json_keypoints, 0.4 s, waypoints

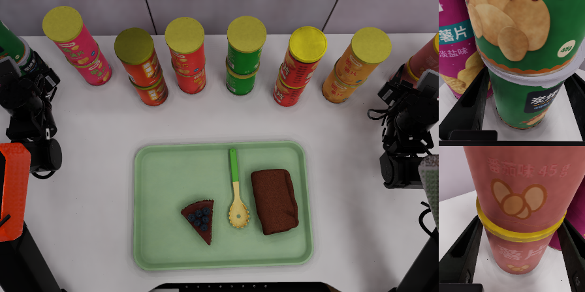R 498 -415 67, 87 -45 -20, -46 -89 0, 65. L 539 447 67, 88 43 -21, 44 -90 0, 66. Camera 159 18 845, 24 0 -97, -1 -100 0
{"right": {"points": [393.7, -360.8, 91.0, 517.5, -377.3, 66.9, 478.5, -452.5, 66.9]}, "left": {"points": [433.9, 395.2, 92.1, 558.3, 408.6, 67.0, 520.0, 486.0, 67.2]}}

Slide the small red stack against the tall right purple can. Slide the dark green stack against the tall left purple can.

{"right": {"points": [393.2, -361.0, 90.5, 520.0, -371.7, 66.0, 474.9, -458.5, 66.1]}, "left": {"points": [433.2, 395.7, 92.1, 560.5, 403.2, 66.9, 516.0, 492.7, 67.2]}}
